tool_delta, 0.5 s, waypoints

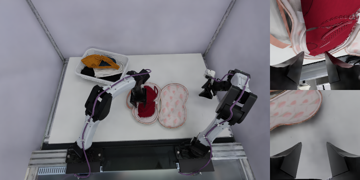R 409 833 515, -69 62 38, 49 1 87, 60. L 25 895 445, 19 98 -5, 98 -20 -7, 47. Camera 953, -1 85 53, 100 1 0

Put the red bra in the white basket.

R500500500500500500500 L495484540503499500501
